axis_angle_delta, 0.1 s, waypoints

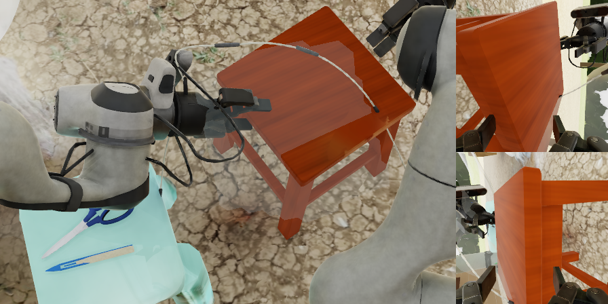R 464 -441 337, -24 87 -44, 10 -43 -90, 72. L 411 -191 334, -15 -91 -40, -8 -39 92, 73. Camera -53 36 1432, 35 -13 -93, -35 -94 0

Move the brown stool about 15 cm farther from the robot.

right position: 0.8 -3.2 3.8; rotation: 0.60 -0.79 -0.09 0.2; gripper: 7.2
left position: -0.3 4.0 4.3; rotation: 0.99 0.12 0.02 2.3; gripper: 7.2
